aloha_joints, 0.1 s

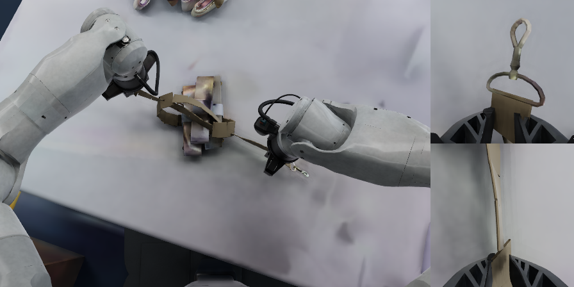R joints 8 -35 -29 -120 96 59 -14, 325 -146 70, 6 11 -99, 84 -54 -1, 12. L joints 15 -51 -5 -80 -161 5 83, 484 196 80, 9 8 -99, 69 -73 0, 12. Camera 149 3 869, 24 -1 -97, 0 -100 0
[0.256, -0.885, -0.089, -1.391, -2.803, 0.087, 1.449, 0.16, 0.134, -0.611, -0.508, -2.091, 1.680, 1.032, -0.252, 0.15]

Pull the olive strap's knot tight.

[0.238, -0.831, -0.056, -1.475, -2.806, -0.021, 1.463, 0.00, 0.267, -0.615, -0.622, -2.019, 1.401, 1.012, 0.083, 0.00]
